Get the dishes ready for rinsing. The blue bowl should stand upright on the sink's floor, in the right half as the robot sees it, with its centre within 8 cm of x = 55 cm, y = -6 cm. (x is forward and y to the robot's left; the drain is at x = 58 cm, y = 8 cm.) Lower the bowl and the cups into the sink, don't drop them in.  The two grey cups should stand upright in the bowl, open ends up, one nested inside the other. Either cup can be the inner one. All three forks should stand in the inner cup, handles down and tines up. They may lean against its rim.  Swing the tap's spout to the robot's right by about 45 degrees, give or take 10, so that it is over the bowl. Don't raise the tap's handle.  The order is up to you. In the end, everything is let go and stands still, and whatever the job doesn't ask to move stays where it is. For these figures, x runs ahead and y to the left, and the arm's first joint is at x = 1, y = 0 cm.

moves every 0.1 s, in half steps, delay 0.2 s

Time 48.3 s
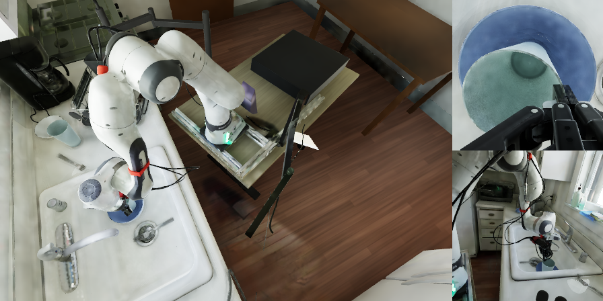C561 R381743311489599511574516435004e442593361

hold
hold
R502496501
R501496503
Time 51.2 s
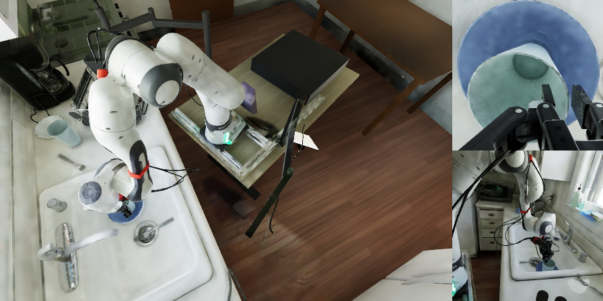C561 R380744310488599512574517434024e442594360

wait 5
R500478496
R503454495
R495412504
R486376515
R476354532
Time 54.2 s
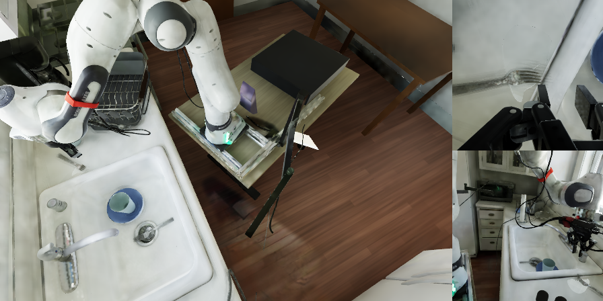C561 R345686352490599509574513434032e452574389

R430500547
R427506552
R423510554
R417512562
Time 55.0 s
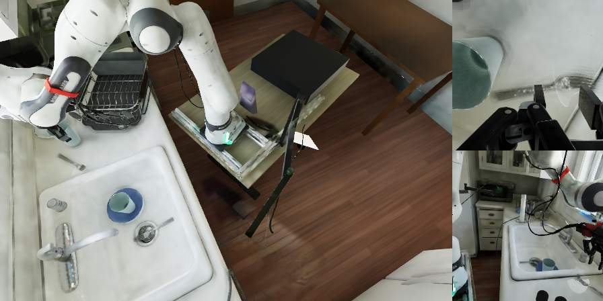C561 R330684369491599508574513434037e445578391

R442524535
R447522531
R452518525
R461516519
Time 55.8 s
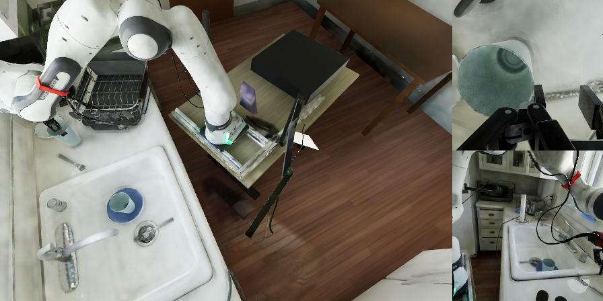C561 R322687376491599508574512434037e439581391

R466518517
R470516515
R473514510
R475512506
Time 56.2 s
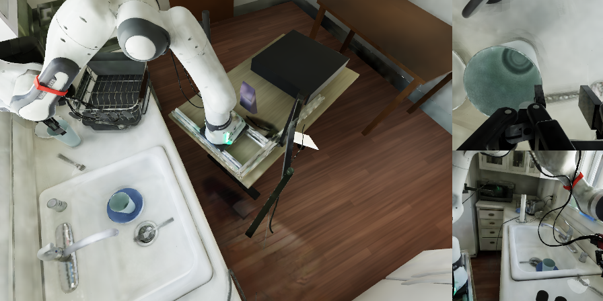C561 R320688378491599508574512434037e437582391

R478512506
R479510504
R482510503
R487508502
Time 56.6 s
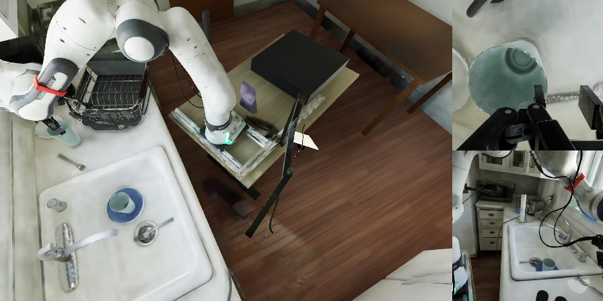C561 R319688378491599509574513434037e436583391

R492504498
R497500498
hold
hold
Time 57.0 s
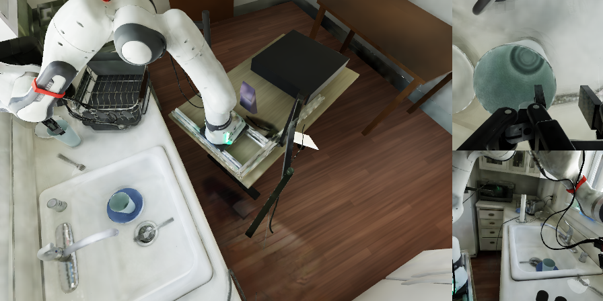C561 R317689379491599509574513434037e435584390

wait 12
R504502500
R504502500
R503502499
hold
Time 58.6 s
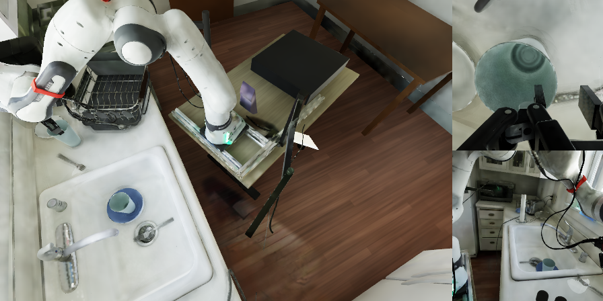C561 R317689379490599509574514434037e435584390

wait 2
R497516501
R495528501
R492536502
R489534503
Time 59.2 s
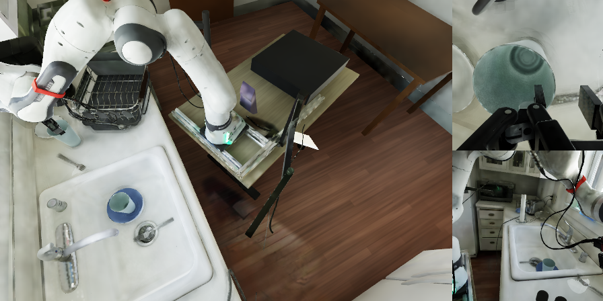C561 R317690379491599509574513434037e435584390

R485534502500500500491
R485532502500500500491
R482532503499500502493
R482530503
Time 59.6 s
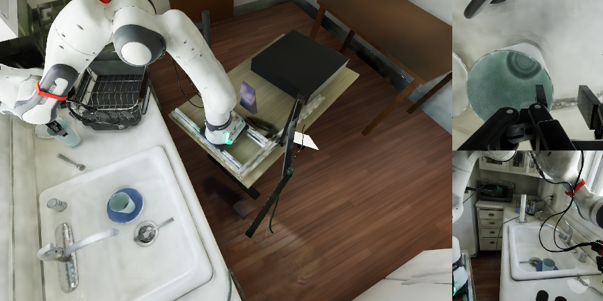C561 R318693379491599509574513434028e434585390

R482530503
R484528504
R485524502
R486518501
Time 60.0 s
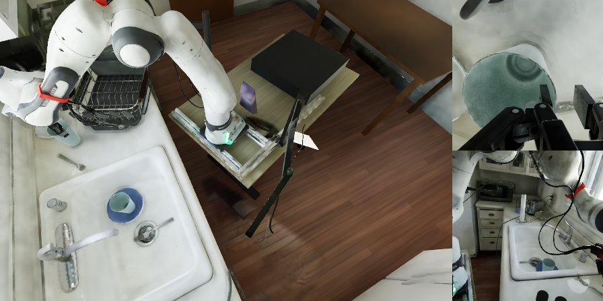C561 R317696379491599509574513434028e433586390

R486514501
R486510501
R486510501
R487510499
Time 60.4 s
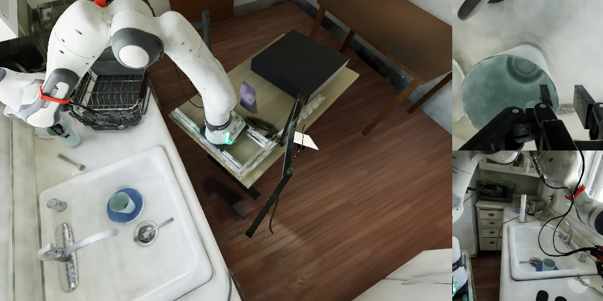C561 R317697379490599509573513433028e432586390

R489508498
R490504497
R490500497
R492496498
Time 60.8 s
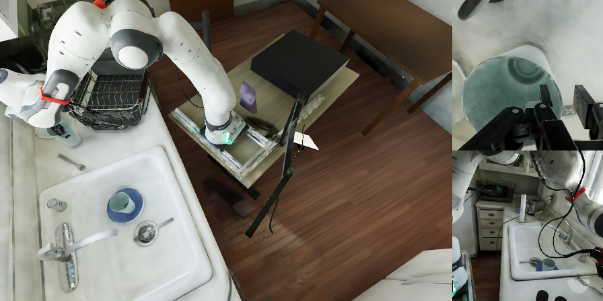C561 R316699380490599509574513434028e432587390

R497496498
hold
hold
R504500500
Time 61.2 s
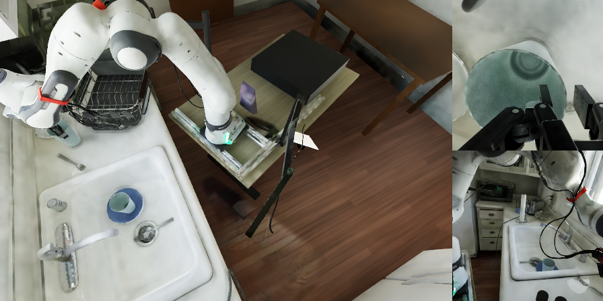C561 R315699379489599509574514434028e431588390

R506500501
R506500501
R504500500
R504500500
R504500500
R503500502
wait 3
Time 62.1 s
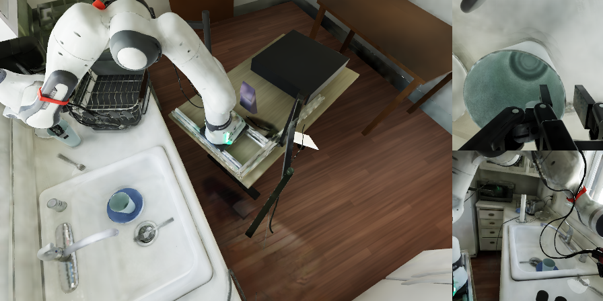C561 R315699379490599509574513434028e431588390

R500498500500500500472
R500498500500500500472
R500498500500500500474
R500498500500500500484
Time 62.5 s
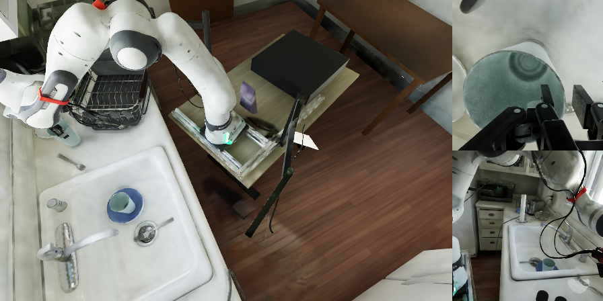C561 R315699379490599509574513434016e431588390

R500498500500500500493
hold
hold
hold
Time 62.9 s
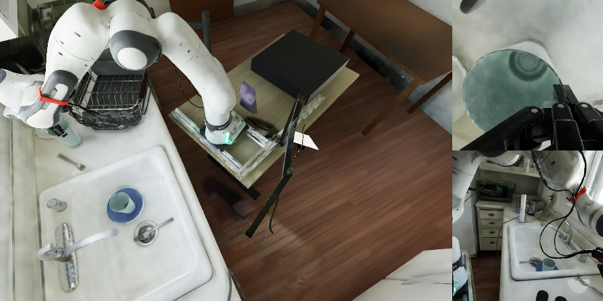C561 R315698379490599509574513434004e432587390

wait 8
R505480496
R509458493
R528428472
R546404453
R564418436
R575442428
R583472431
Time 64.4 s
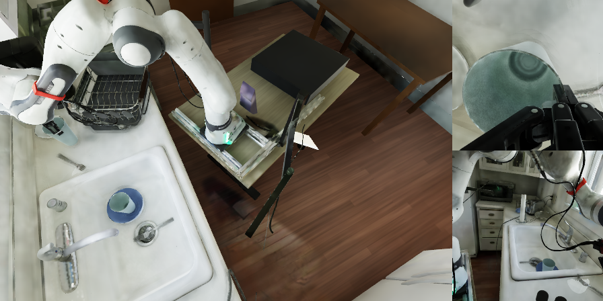C561 R318688374491599507575512435004e436584390

R586494437506504501497
R586504442508504502497
R585506443508504502497
R583504442507504504497
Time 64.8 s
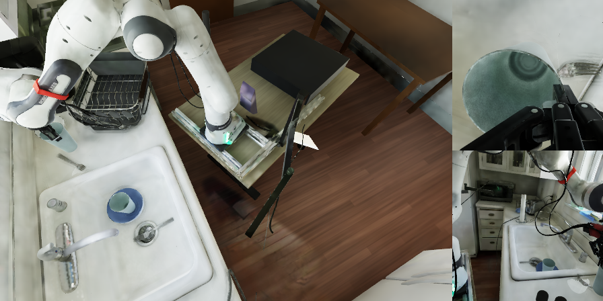C561 R328684362492599507575511435004e443579389

R581500441506502506497
R580500440505502508497
R577498441505502508497
R575500440505504508497
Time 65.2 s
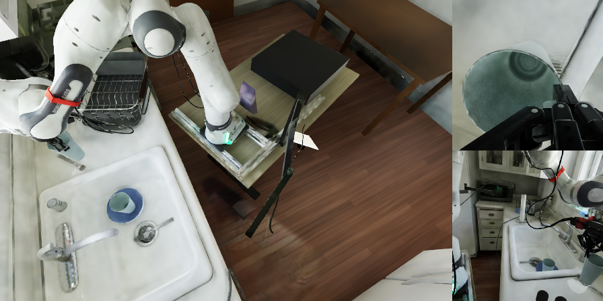C561 R339684351493599508575511435004e448577387

R574500442504504509497
R573502441504502509497
R573502441504502509497
R571502440502502508497
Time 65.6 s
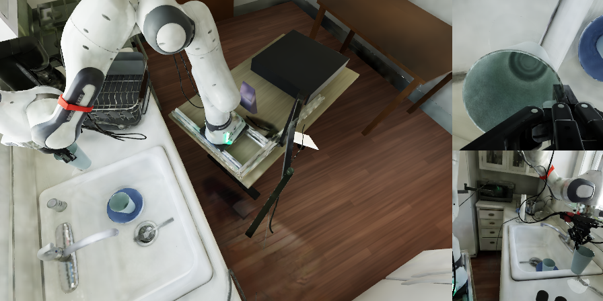C561 R350684340493599509575512435004e453575387

R571502440502502508497
R571502440502502508497
R570502441504504509497
R569510443504504509497
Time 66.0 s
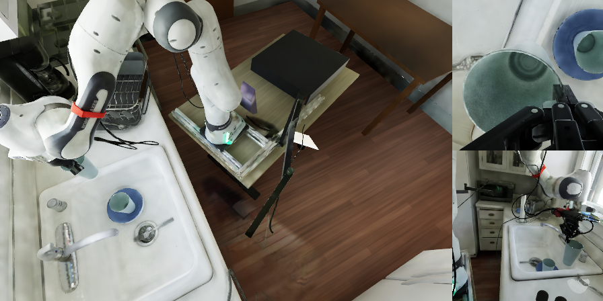C561 R360684329493599509575512435004e457573386

R567520442504504509497
R565528446502502508497
R557544450502502508497
R548560454502502508497
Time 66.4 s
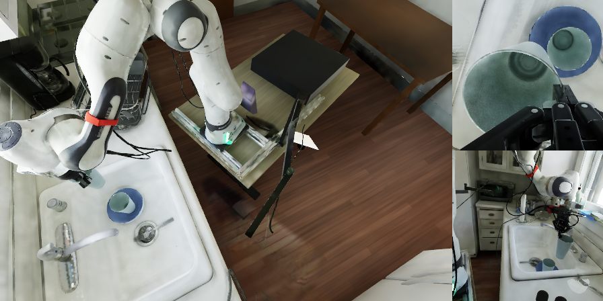C561 R371686319492599511575513435004e459573384

R539572458502502508497
R522562471501502510497
R512564479499502509497
R504560486499502509497
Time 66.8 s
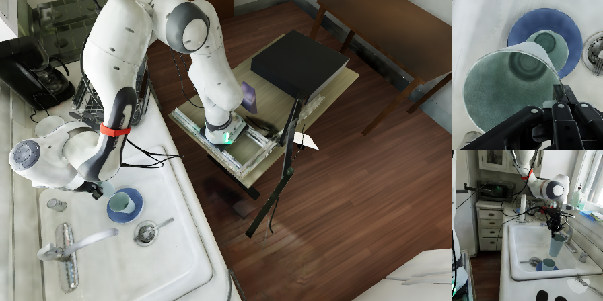C561 R379693312492599512575514435004e459574381

R503558488499502509497
R503554488499502509497
R504548489499502509497
R504542489499500509497
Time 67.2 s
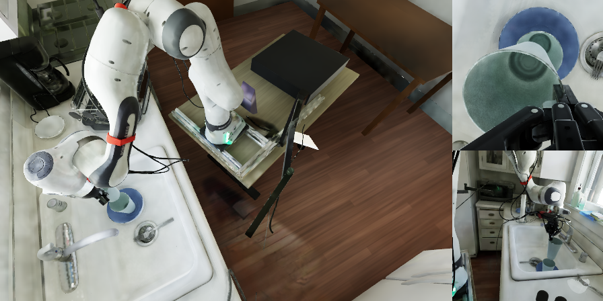C561 R380700311492599512574514435004e457576378

R502532492500500507497
R501528494500500507497
R500526493499502509497
R498528492498502508497
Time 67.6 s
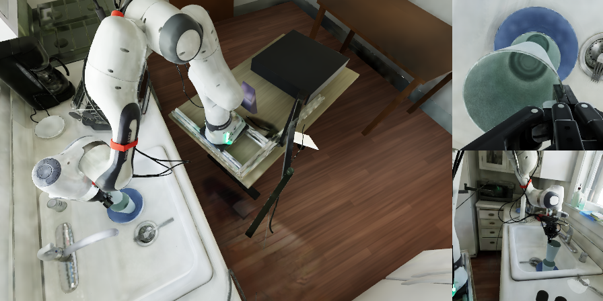C561 R381704310492599513575514435003e455577377

R500530493498500508497
R500526493498500508497
R500520496498500508497
R500514496499500509497
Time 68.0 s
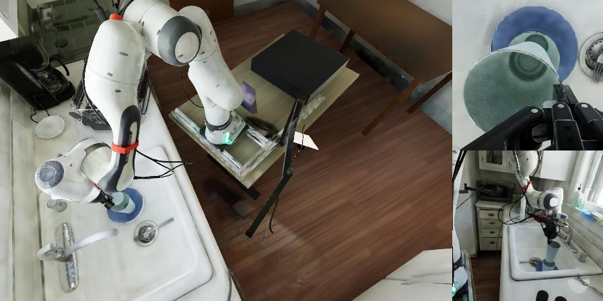C561 R381707309492599512574514435003e454578376

R499512497500500507497
R499510497500502507497
R499510497499502506497
R499510497499500506497
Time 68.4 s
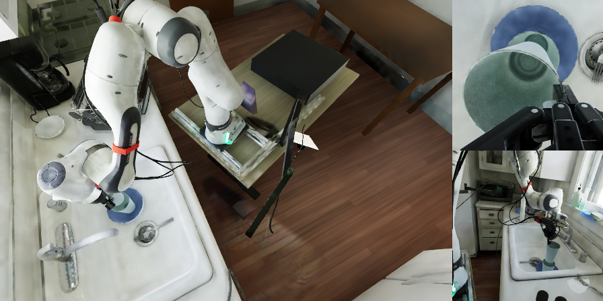C561 R381707309491599513574515435003e454578375

R500508500
R499504502
hold
hold
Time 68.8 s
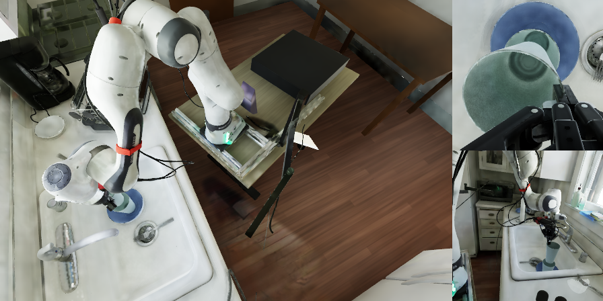C561 R381709308489599512574517435003e454578375

R497498501
hold
hold
hold
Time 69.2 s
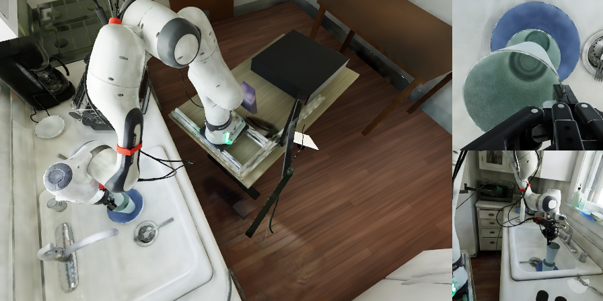C561 R381709309488599512574517435003e454578375

hold
R499520502
R499542502
R499570502
R501594503
R502590501
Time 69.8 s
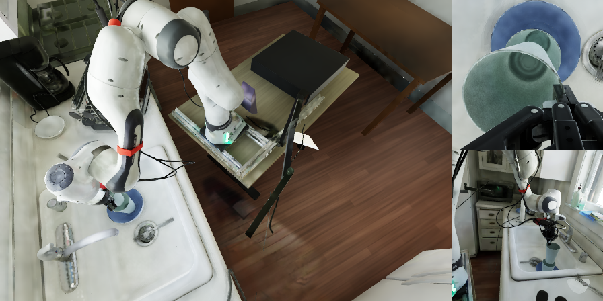C561 R381712309488599512574517435003e452579373

R500590500
R498582499
R497572498
R495562497
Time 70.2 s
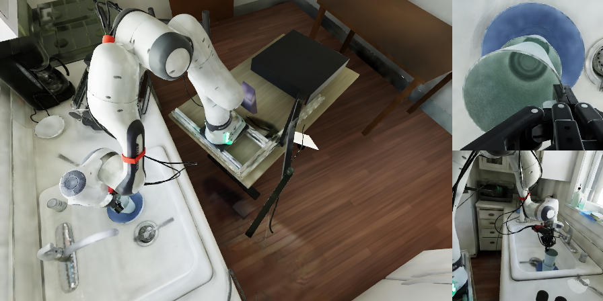C561 R381725310488599512574517435003e448584369

R495552497
R494542494
R492534493
R491530492
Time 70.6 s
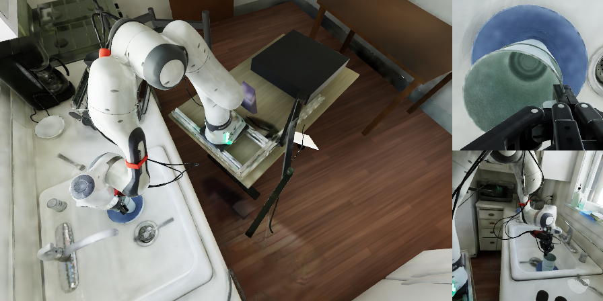C561 R382733310488599512574516435003e445587366

R491526492
R490526494
R490526494
R490526494
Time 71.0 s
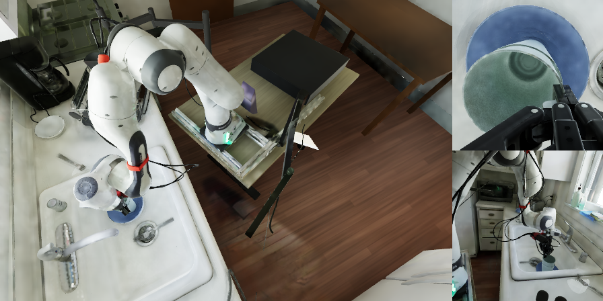C561 R382736310488599512574516435003e444589364

R490520494
R492514493
R492510493
R492506493
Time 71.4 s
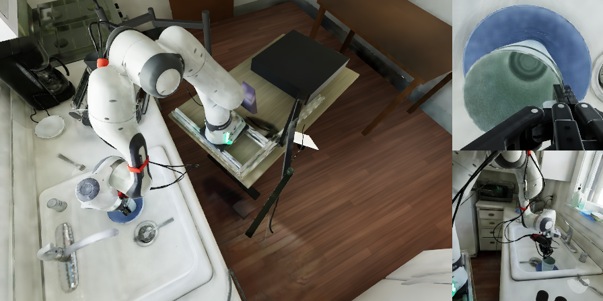C561 R382739310488599512574516435003e443590363

R492506493
R491506495
R493506496
R495506497
R497504498
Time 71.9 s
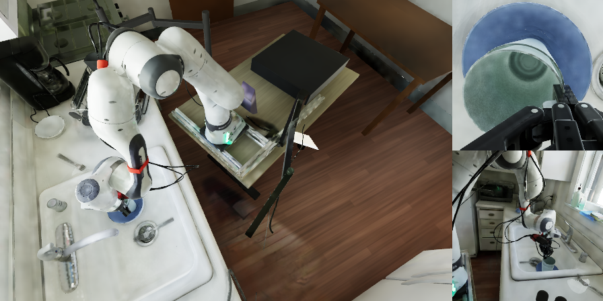C561 R381739310488599512574516435003e442591363

hold
hold
hold
R502498504
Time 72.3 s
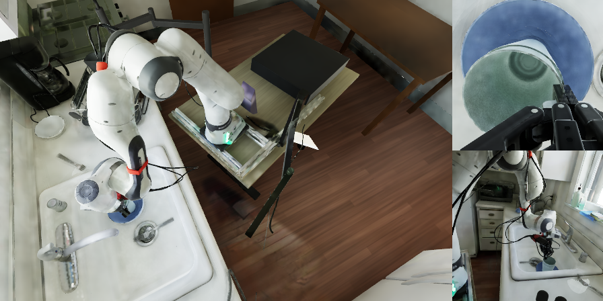C561 R380740309488599512574517435003e442592362

R502498504
R502498504
R502498504
R502498504
R502498504
R502498504
R502498504
R502498504
R502498504
R502498504
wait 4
R502498501500500500520
R502498501500500500520
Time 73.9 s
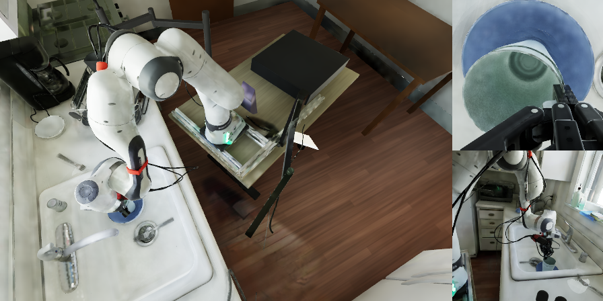C561 R381740309488599512574517435003e442592362

R502498501500500500519
R501500498500500500510
hold
hold
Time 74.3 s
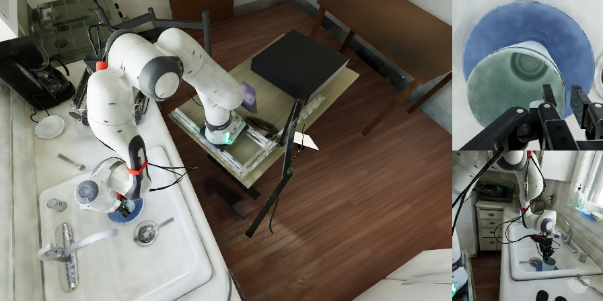C561 R381740310488599512574517435024e442592362

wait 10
R501476498
R504454498
R530454481493508496500
R559460468489516491500
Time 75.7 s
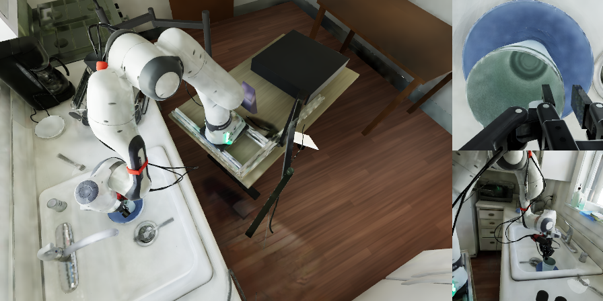C561 R380738309488599512574517435024e443591363

R581474462487522487500
R593492457486524485500
R594504456484526484500
R592512455483526485500
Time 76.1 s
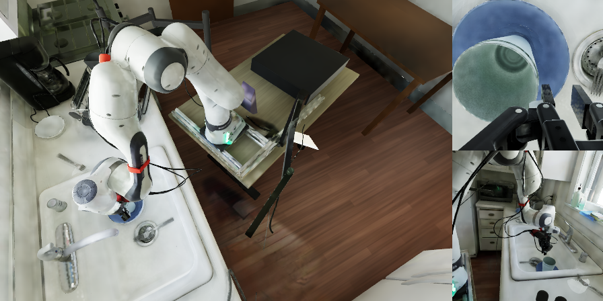C561 R388733303491599508569512428024e446588364

R573536455480530483500
R557558455475534483500
R535560465478530487500
R514582473479526488500
